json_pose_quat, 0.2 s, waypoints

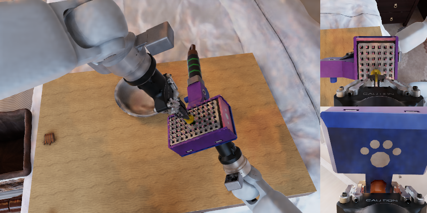R 461 -113 392, 56 52 64, 6 -80 60, 42. L 383 -68 459, -7 -55 -83, -100 1 9, 5. Camera 86 -6 977, 53 0 -85, 0 -100 0
{"right": {"position": [0.461, -0.113, 0.392], "rotation": [0.067, 0.286, 0.310, 0.904], "gripper": 0.042}, "left": {"position": [0.383, -0.068, 0.459], "rotation": [0.233, 0.684, -0.670, 0.173], "gripper": 0.005}}

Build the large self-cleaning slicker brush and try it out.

{"right": {"rotation": [0.066, 0.286, 0.310, 0.904], "gripper": 0.028}, "left": {"position": [0.381, -0.069, 0.457], "rotation": [0.230, 0.687, -0.668, 0.171], "gripper": 0.000}}
